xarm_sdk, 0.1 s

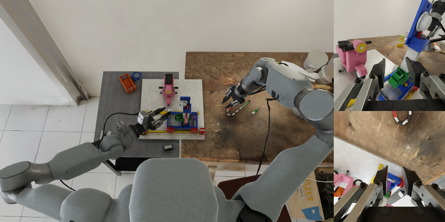R 507 -256 140, -7 35 -93, -90 -43 -10, 27. L 458 23 172, 62 -76 -19, -70 -64 31, 36. Camera -7 4 1229, 40 2 -91, 1 -100 -1
right.set_servo_cartesian([506.5, -256.2, 139.5, -174.1, 20.1, -62.2])
right.set_gripper_position(231)
left.set_servo_cartesian([458.3, 22.6, 172.3, 121.0, -68.5, 9.7])
left.set_gripper_position(303)

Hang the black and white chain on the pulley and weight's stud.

right.set_servo_cartesian([512.9, -298.0, 98.5, -177.3, 9.1, -56.1])
right.set_gripper_position(238)
left.set_servo_cartesian([458.4, 22.7, 172.1, 121.1, -68.5, 9.7])
left.set_gripper_position(309)
